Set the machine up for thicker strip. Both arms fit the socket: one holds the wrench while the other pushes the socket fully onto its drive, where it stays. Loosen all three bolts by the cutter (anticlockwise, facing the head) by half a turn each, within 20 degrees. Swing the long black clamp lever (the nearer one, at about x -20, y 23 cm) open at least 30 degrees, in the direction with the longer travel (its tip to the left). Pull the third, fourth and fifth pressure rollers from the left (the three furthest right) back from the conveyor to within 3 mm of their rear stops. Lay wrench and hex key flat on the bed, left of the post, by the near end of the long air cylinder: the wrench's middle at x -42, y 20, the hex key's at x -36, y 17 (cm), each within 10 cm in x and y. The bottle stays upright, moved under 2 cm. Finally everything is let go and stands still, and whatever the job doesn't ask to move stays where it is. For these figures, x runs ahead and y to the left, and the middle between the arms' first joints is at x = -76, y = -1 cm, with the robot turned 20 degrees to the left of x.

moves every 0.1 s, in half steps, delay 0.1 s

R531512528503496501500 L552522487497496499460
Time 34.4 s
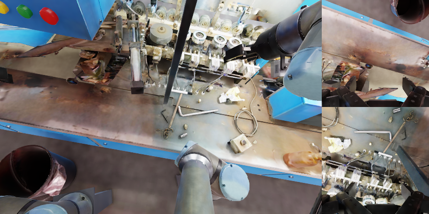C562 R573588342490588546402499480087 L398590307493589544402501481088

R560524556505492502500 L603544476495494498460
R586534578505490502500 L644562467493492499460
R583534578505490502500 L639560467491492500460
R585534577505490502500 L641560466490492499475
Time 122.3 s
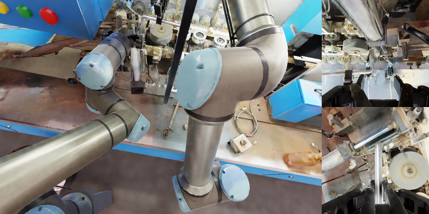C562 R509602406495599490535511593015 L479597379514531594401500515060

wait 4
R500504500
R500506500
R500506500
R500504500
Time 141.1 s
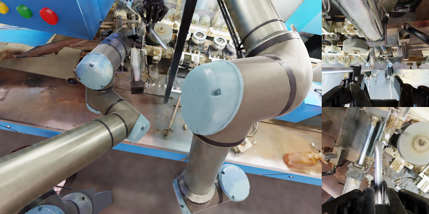C562 R499605395491599492588512546015 L479597379514531594401500515060

R500506500
R500506500
R500506500
R500504500
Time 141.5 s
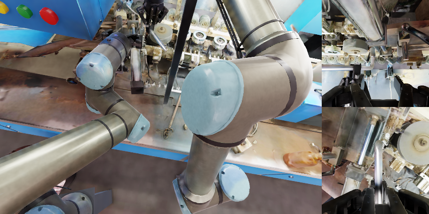C562 R499606395491599492588512546015 L479597379514531594401500515060

R508502507500484500490
R518500515500468500490
R526500522500458500490
R526502522500458500490
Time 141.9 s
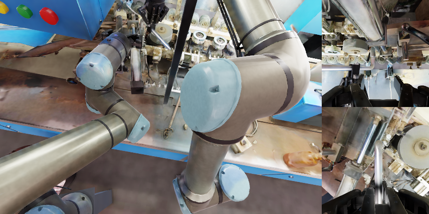C562 R500606396491599491582512556015 L479597379514531594401500515060

R523502522500458500490
R522502524500456500490
R521502525500458500490
R521502525500458500490
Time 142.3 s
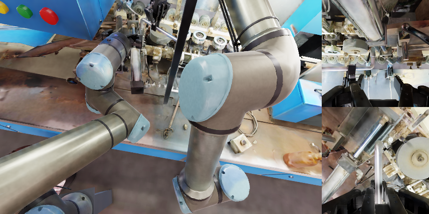C562 R505606400494599490564512576015 L479597379514531594401500515060

R517504527500458500490
R517504527498456501490
R514504529498456501490
R512504530499456498490
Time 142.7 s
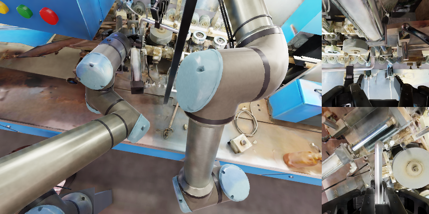C562 R508606405496599488541512590015 L479597379514531594401500515060

R510502531499458498490
R508502532500458500490
R506502531500458500490
R504504532500456500490
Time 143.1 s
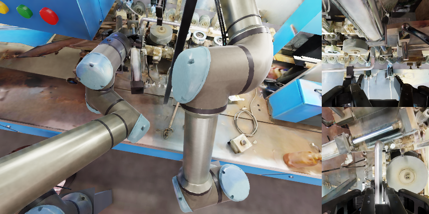C562 R510606411500599488516512598015 L479597379514531594401500515060

R501504531499456498490
R499504532500456500490
R497502520500474500490
R498502508500488500490
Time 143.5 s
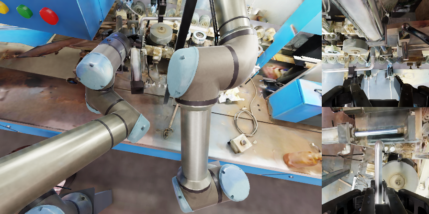C562 R510606416503599488490512599015 L479597379514531594401500515060

R499498494499510498490
R501494486500520500490
R500488484500522500490
R500484487500516500490
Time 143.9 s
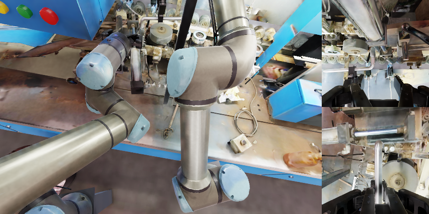C562 R510606415503599488494512599015 L479597379514531594401500515060

R498484492500510500490
R498488492500512500490
R495494473500538500490
R494494451500564500490
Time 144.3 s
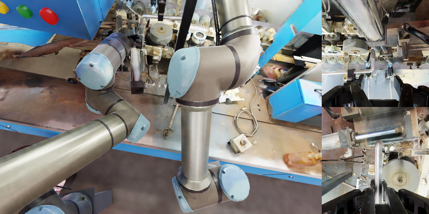C562 R510603414502599488504512599015 L479597379514531594401500515060

R486500437500584500490
R479498441500584500490
R469500447500584500490
R461500449500582500490
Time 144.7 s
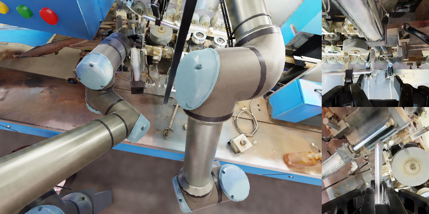C562 R507603404496599488550512586015 L479597379514531594401500515060

R455500454501584502490
R450500459500584500490
R466500475500554500490
R483500489500522500490
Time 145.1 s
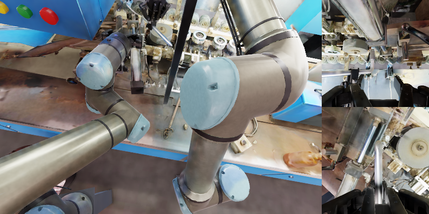C562 R500603396491599492586512550015 L479597379514531594401500515060

hold
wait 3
R502502499
R504506498
R504508498
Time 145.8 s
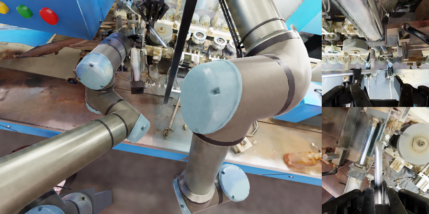C562 R498603395490599492588512546015 L479597379514531594401500515060

R502506499
R500504500
R500504500
R500506500
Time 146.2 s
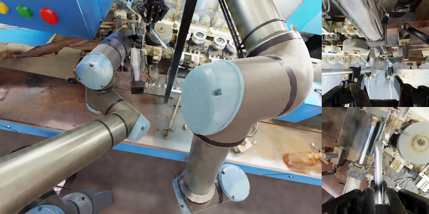C562 R499604395490599492588512546015 L479597379514531594401500515060

R500506500
R500506500
R500504500
R500504500
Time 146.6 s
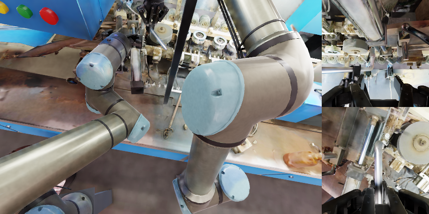C562 R499605395490599493588512546015 L479597379514531594401500515060

R500506500
R500506500
R500506500
R500506500
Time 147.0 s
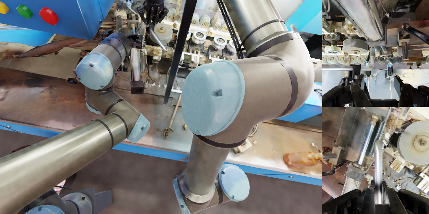C562 R499606395490599493588512546015 L479597379514531594401500515060

R500506500
R498504501
R497500504
R497500504
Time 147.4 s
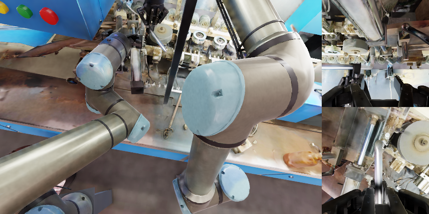C562 R499607395490599493588512546015 L479597379514531594401500515060

R497500504
R507502508500484500490
R517500514500468500490
R527500520500456500490
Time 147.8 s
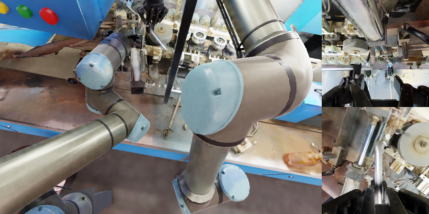C562 R499606396490599492586512550015 L479597379514531594401500515060

R527502520499458498490
R525504521499458498490
R524504523499458498490
R522504524500458500490
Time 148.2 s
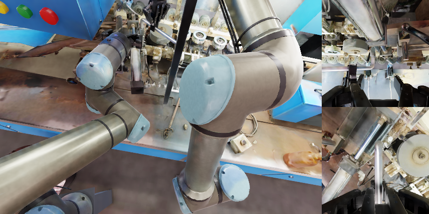C562 R504606399493599490569512571015 L479597379514531594401500515060

R520502528500458500490
R518502529500458500490
R516502530498456501490
R515504528500456500490
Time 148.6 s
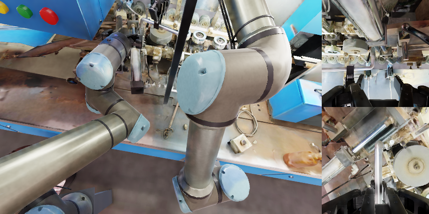C562 R507606404496599489548512587015 L479597379514531594401500515060

R514504529499456498490
R510504531499458498490
R508504532499458498490
R506504531500458500490
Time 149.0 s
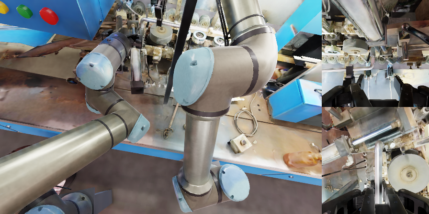C562 R509606409499599488522512597015 L479597379514531594401500515060

R504504532500458500490
R502504533498458501490
R499502532499456498490
R498502522499472498490
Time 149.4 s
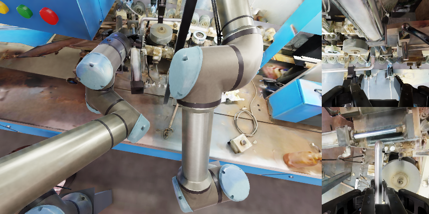C562 R510606415502599488496512599015 L479597379514531594401500515060

R499502510499488498490
R501500493500510500490
R501496486500520500490
R502490483500522500490
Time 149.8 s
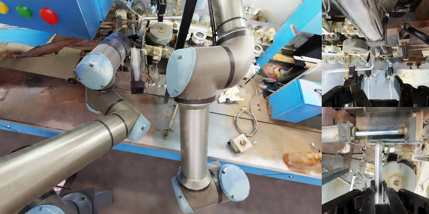C562 R510606416504599488490512599015 L479597379514531594401500515060

R500482488500516500490
R500484491500512500490
R501484493500512500490
R499490485500538500490
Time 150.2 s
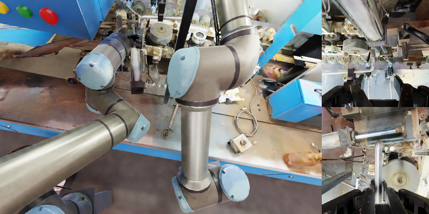C562 R510604414502599488501512599015 L479597379514531594401500515060

R498494476500562500490
R491498471500582500490
R486498474500582500490
R475498479500584500490
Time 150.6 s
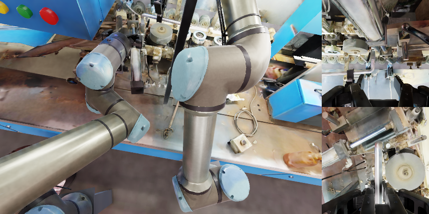C562 R509603410498599488537512592015 L479597379514531594401500515060

R470500482500582500490
R476502490500552500490
R487504493500522500490
hold
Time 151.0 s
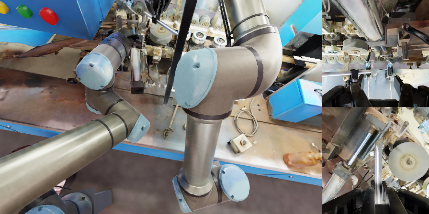C562 R505603407493599490572512568015 L479597379514531594401500515060

hold
hold
hold
R503506496505500504490
R508514493509500509490
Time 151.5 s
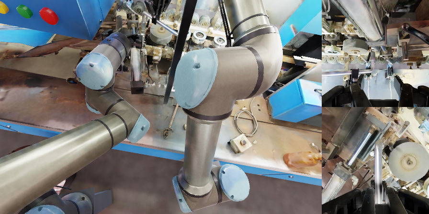C562 R504603407493599490572512568015 L479597379514531594401500515060

R508514493509500509490
R505510497
R500506500
R503506501
